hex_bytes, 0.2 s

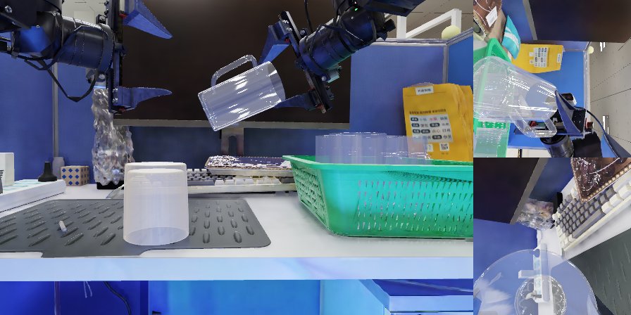R 58 -109 524, -64 34 69, 42 90 -6, 75. L -113 -127 466, 75 2 67, 0 -100 3, 88. Camera 119, 0 4 100, 100 -1 0

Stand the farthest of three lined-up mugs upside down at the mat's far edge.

7A27EA8109167FB9165A0800800800800800800000
